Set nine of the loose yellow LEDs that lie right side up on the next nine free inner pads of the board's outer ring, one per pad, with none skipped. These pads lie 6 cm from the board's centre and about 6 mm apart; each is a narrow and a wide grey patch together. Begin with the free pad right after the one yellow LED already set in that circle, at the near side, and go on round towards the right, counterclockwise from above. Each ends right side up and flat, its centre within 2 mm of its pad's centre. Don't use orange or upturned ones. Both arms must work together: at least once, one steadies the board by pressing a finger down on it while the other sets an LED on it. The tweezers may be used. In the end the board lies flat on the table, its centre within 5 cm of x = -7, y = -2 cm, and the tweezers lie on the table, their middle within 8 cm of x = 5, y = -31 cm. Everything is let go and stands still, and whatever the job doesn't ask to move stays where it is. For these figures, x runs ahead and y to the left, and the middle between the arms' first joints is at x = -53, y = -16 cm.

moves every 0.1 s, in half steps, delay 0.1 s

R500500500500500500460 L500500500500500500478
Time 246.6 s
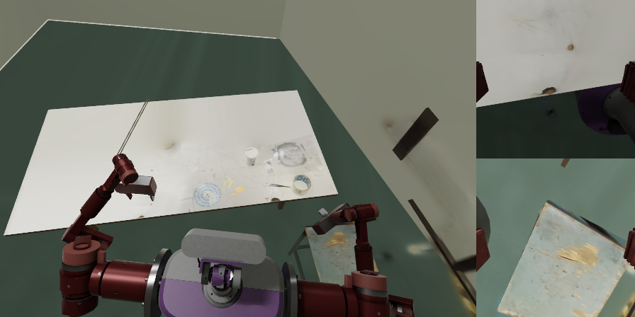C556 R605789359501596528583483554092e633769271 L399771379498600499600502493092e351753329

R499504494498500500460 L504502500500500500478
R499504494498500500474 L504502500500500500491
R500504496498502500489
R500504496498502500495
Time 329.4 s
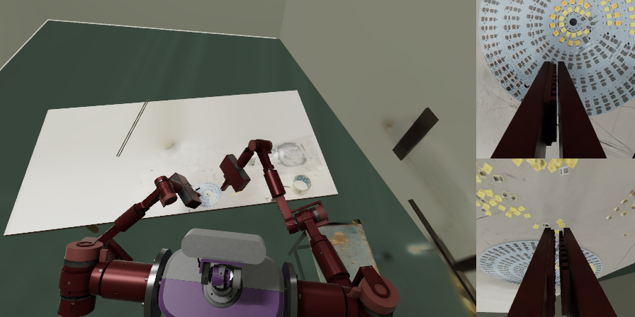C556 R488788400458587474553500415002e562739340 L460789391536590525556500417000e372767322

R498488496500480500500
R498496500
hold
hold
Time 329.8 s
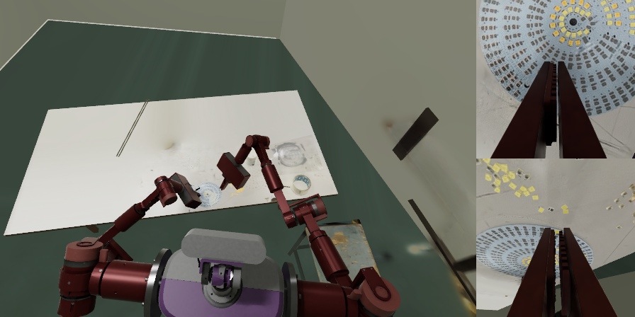C556 R487786399460587470561501421002e559734342 L460789391536590525556500417000e372767322

hold
R485500475500490500500e487506493
R462500430500470500500e468514479
R457500420500466500500e463514476
R478500458500484500500e481508488
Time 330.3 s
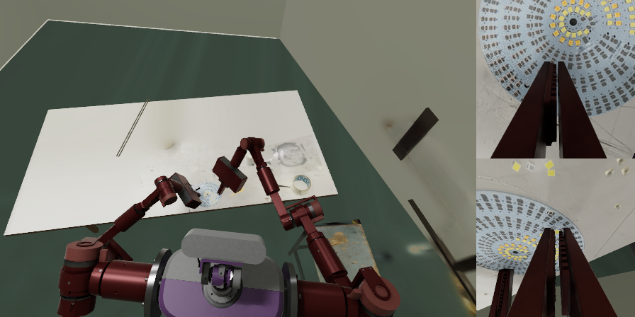C556 R481786388465587464573501432002e556735340 L460789391536590525556500417000e372767322

R495500490
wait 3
R500502500
R502504500
R502504500
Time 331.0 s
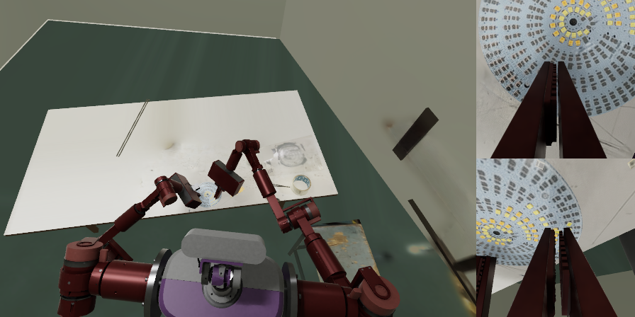C556 R481786387466587464574501433002e555736339 L460789391536590525556500417000e372767322

R502504498
R502504498
R502506500
R502506500
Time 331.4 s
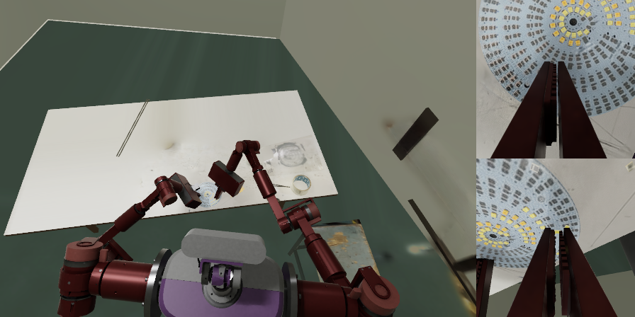C556 R481787387466587464574501433002e555737339 L460789391536590525556500417000e372767322

R502504498
R502504498
hold
hold
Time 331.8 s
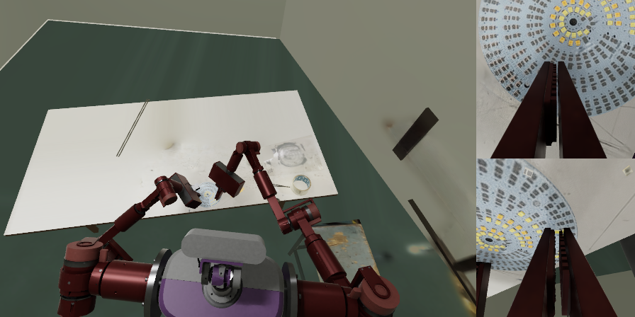C556 R481788387466587464574501432002e555738338 L460789391536590525556500417000e372767322

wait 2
R502502500
R504504498
R504504498
hold
R500502500500500500514
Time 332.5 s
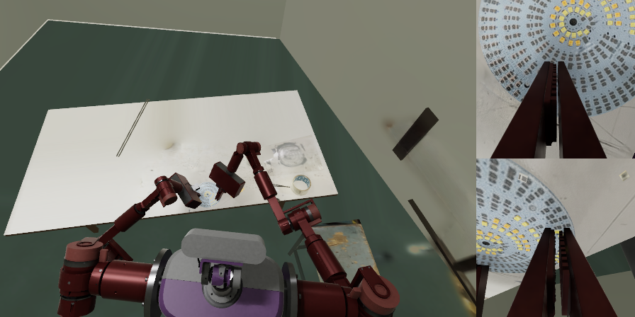C556 R482788386466587464574501432002e556738338 L460789391536590525556500417000e372767322

R500500500500500500506
hold
hold
hold
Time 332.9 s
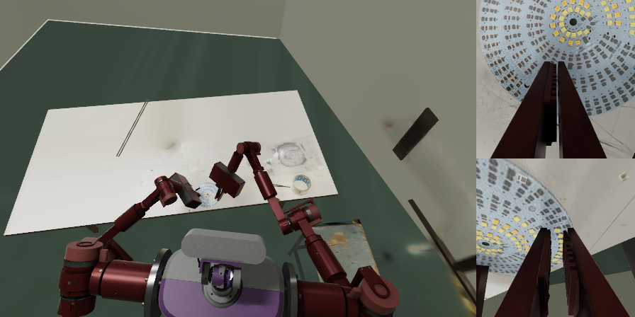C556 R482788386466587464574501432007e556739338 L460789391536590525556500417000e372767322

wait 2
R498494500
R496488502
R497484506500516500500
R499482510500532500500
R499486508500536500500
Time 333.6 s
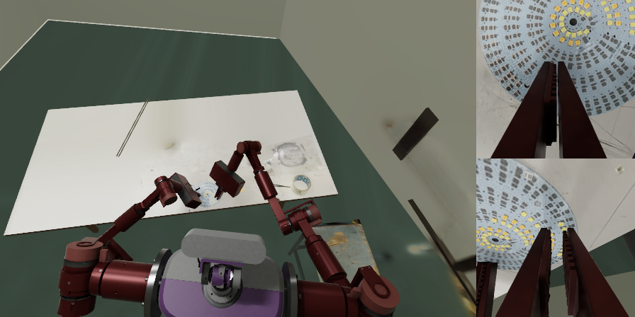C556 R482786387462587468565500424007e557740337 L460789391536590525556500417000e372767322

R499486510500536500500
R500492504500520500500
hold
hold
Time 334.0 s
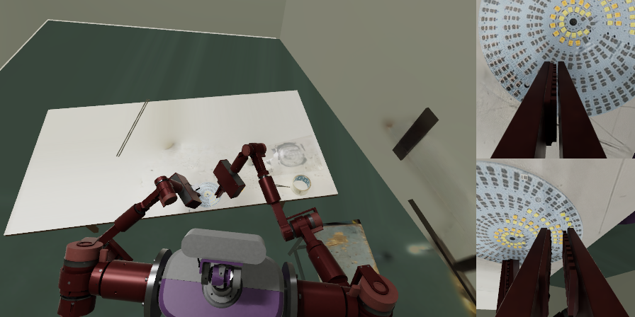C556 R482784388458587474553500415007e559745334 L460789391536590525556500417000e372767322

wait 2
R501502508502506500500e506502499
R503506528502524498500e518508502
R507510550502542498500e534514502
R512514559502552500500e546518501
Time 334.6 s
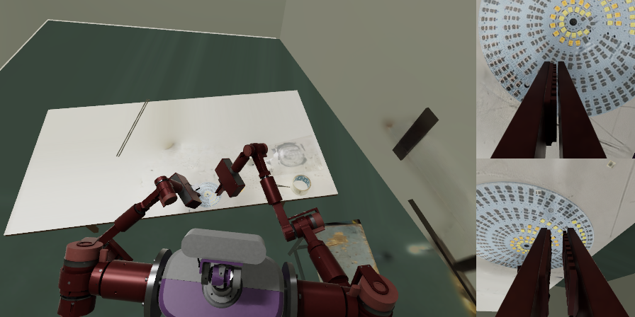C556 R482785394455588482537500407007e562747334 L460789391536590525556500417000e372767322

R512514557500554500500e548518501
R511510545500544502500e542514500
R507504527500526502500e528510499
R503504510500510502500e512504499
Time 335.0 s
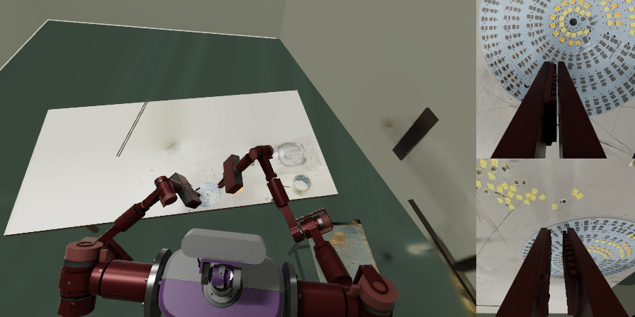C556 R485787404451587497506500400007e570750334 L460789391536590525556500417000e372767322

R500502502
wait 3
R502500500
R502502500
R502504500
R502506498
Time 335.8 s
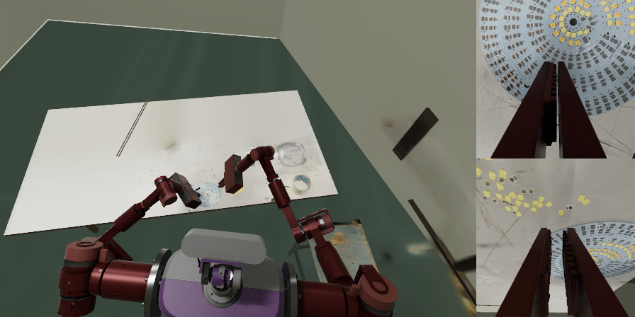C556 R485787404450587498505500400007e571750334 L460789391536590525556500417000e372767322

R502506498
R504504500
R504504500
R502504500
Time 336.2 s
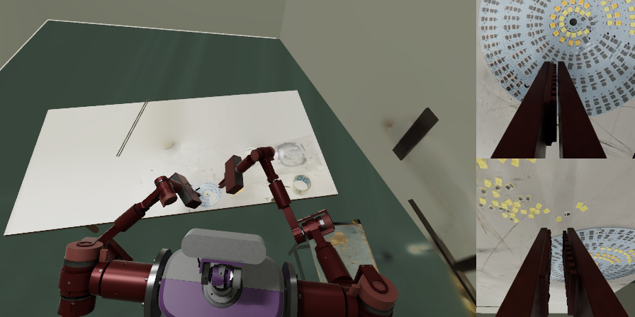C556 R485788404450587498505500400007e571751333 L460789391536590525556500417000e372767322

R502504498
hold
hold
hold
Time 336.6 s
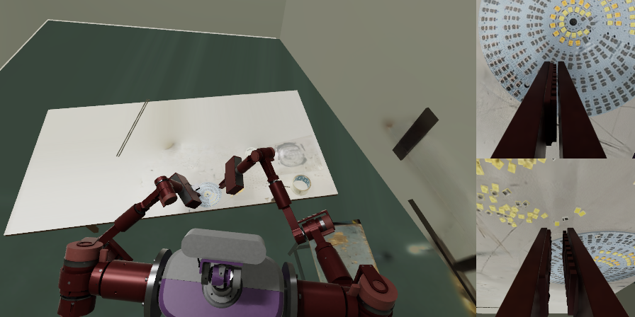C556 R485789404450587498505500400007e572751333 L460789391536590525556500417000e372767322

hold
R500502500
R502504500
R502504502
R502504500
R502504500
R502502500
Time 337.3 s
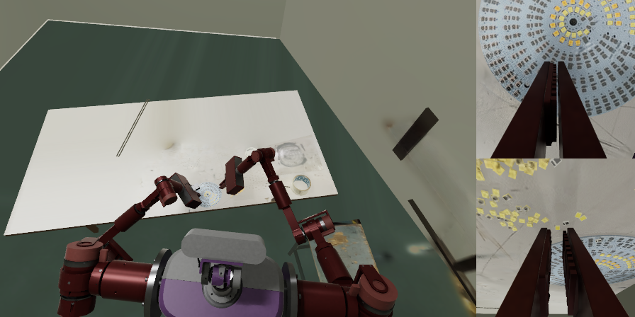C556 R486789404450587498505500400007e572752333 L460789391536590525556500417000e372767322

R502498500
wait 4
R502500500
hold
R502502500
R502504500
R502502500500500500495
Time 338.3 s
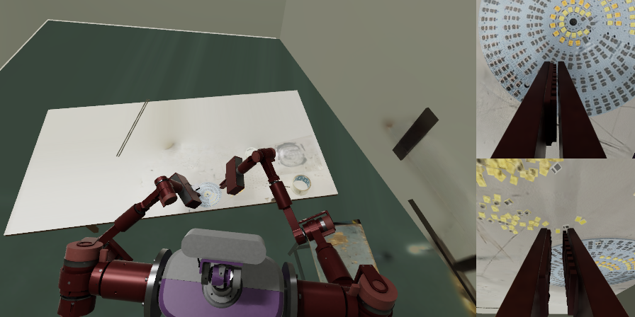C556 R486789404450587498505501400007e572752333 L460789391536590525556500417000e372767322

R500502500500500500495
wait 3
R500494500
R498486502
R496484498500484500500
R495484492500468500500
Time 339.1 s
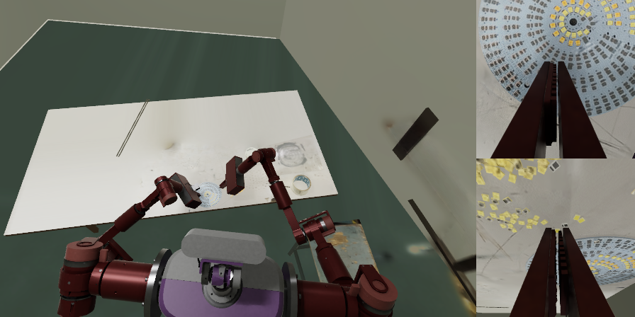C556 R486789404450587497507501400001e572751333 L460789391536590525556500417000e372767322

R498488496500480500500
R500494500
hold
hold
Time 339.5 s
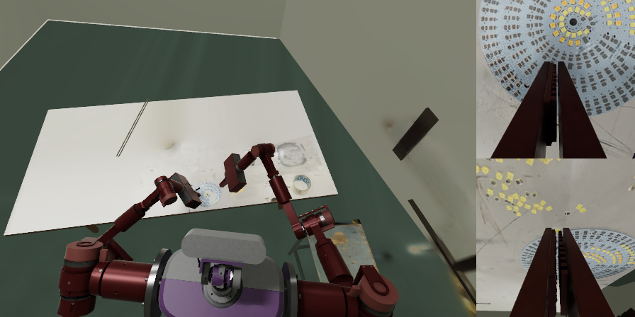C556 R486786404451587492519501402001e571747336 L460789391536590525556500417000e372767322

hold
R498500498500496498500e494496503
R497502494500486498500e485490506
R495500488502474498500e473482507
R492500481502462496500e461474510
R487500471502454498500e453468511
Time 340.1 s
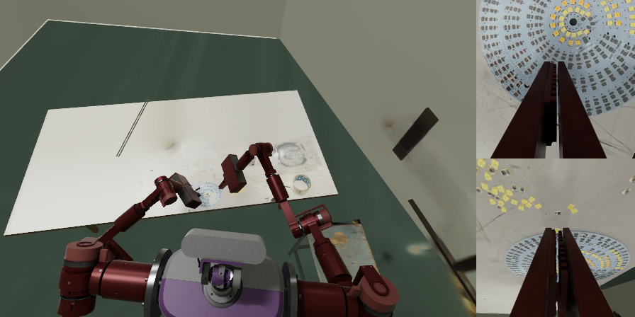C556 R485788401454588485533501405001e567745337 L460789391536590525556500417000e372767322

R486498461500450500500e453466509
R485498455498450500500e452466507
R485496455496456500500e456466507
R488494461496464500500e466474504
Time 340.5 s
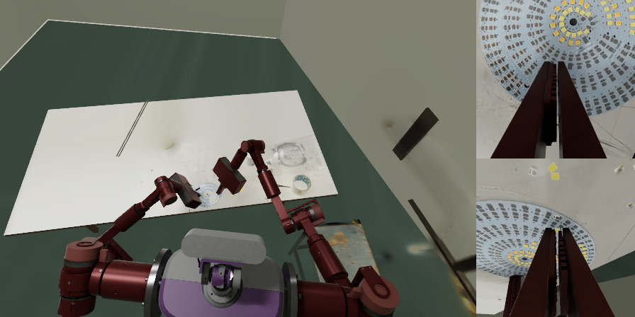C556 R482787392463588468567501426001e558738339 L460789391536590525556500417000e372767322

R493496475496478500500e478482502
R497498490498492500500e490492501
hold
hold
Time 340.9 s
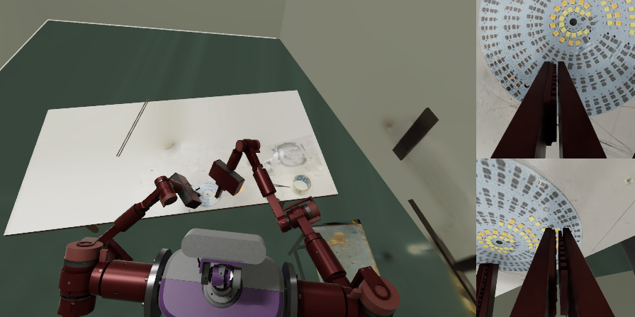C556 R481787389466587464573500432001e554735339 L460789391536590525556500417000e372767322

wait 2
R502502498
R502504498
R502504500
R502504500
R502504498
R502504498
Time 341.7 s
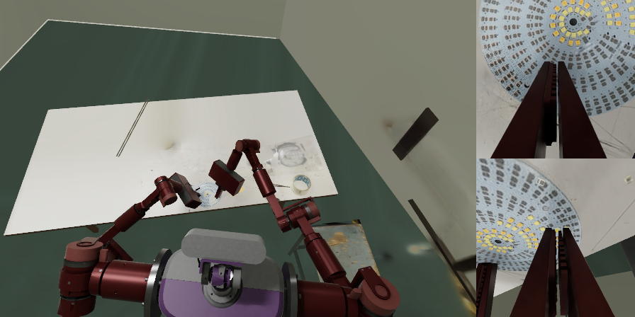C556 R481787388466587464574500432001e554736339 L460789391536590525556500417000e372767322

R504504500
R504504500
R502504500
hold
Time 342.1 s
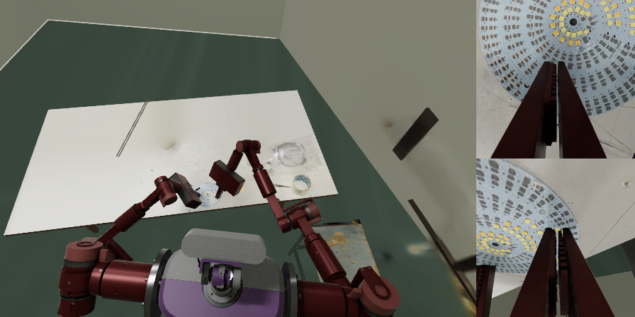C556 R482788388466587464574501432001e554736339 L460789391536590525556500417000e372767322

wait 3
R502502498
R504504496
R504504498
hold
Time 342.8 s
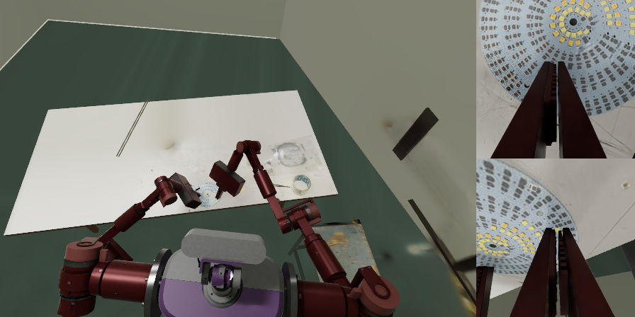C556 R482788388466587464574501432001e555737339 L460789391536590525556500417000e372767322

R500500500500500500507
R500500500500500500507
R500500498500500500505
hold
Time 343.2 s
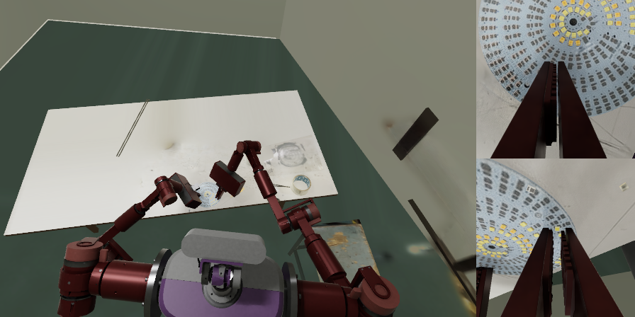C556 R482788388466587464574501432004e555737338 L460789391536590525556500417000e372767322

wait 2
R498494502
R494488505
R492486503
R492482505
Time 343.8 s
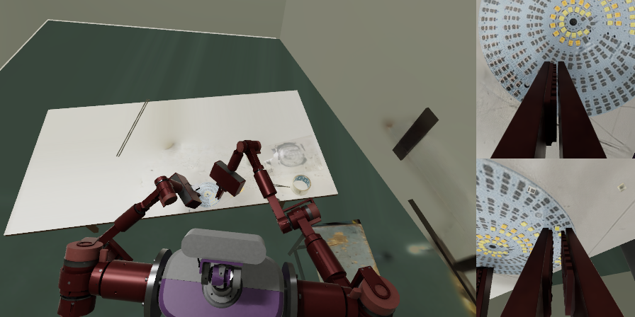C556 R482787388467587464574500433005e555736339 L460789391536590525556500417000e372767322

R494490503
hold
hold
hold
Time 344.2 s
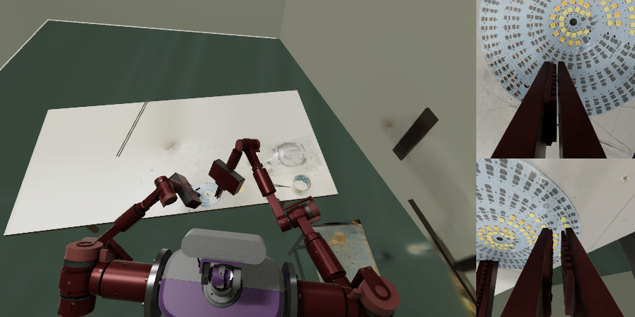C556 R481786389467587464574500433005e554735340 L460789391536590525556500417000e372767322

hold
R500494500 L500498502
R500488500 L502494502
R504482500500500500540 L502490502
R506476499500500500540 L502486502
R508474501500500500540 L502480500
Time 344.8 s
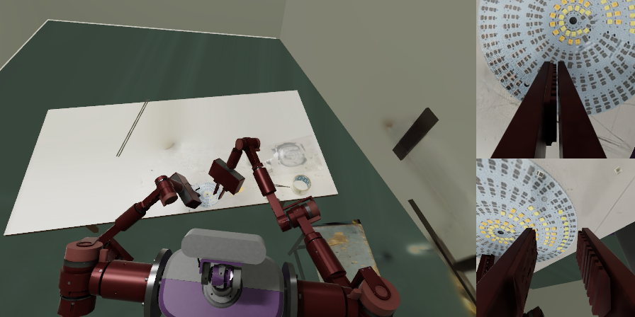C556 R482783388467587464574500433035e554735340 L459788390535591524556500417000e372767323

R510474501500500500540 L502474500
R508480501500500500532 L504480498
R510482503500500500513 L504478498500500500540e521504506
R512480503 L506474497500500500540e525504507
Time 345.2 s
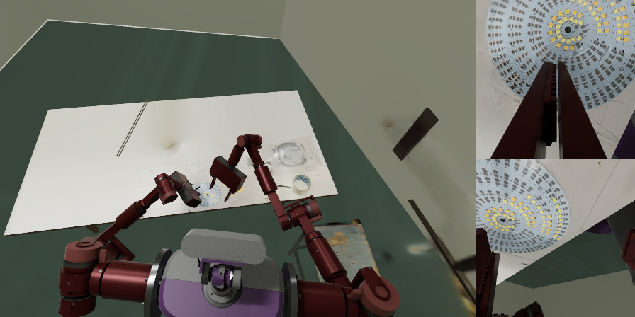C556 R483779388467587464574500433090e555734341 L460785390535591523556500417009e374766326

R512482503 L508474497500500500540
R514482503 L508474495500500500540
R516482502 L508472495502500500540
R516482502 L507472493502500500519
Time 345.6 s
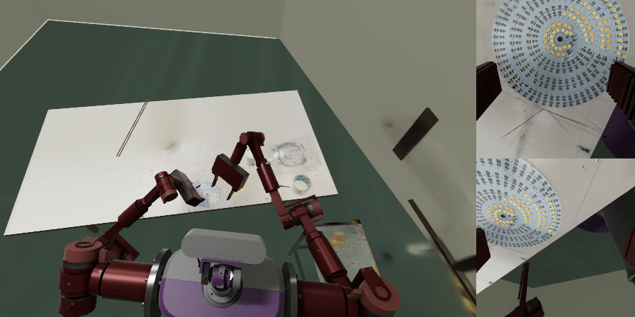C556 R486775389467587464574500433091e556733341 L461779389534591523556500417081e378766328

R516484502 L509474493
R516484502 L511474493
R514486503 L509476493
R508494501 L504488498e518504500
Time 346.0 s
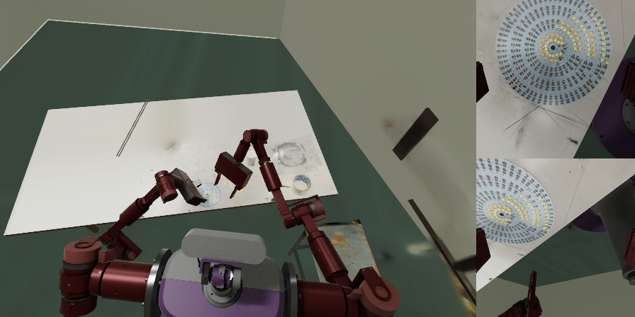C556 R490771389467587464574500433091e558733342 L463774387534591524556500417092e380765330

Le514506497
hold
hold
hold
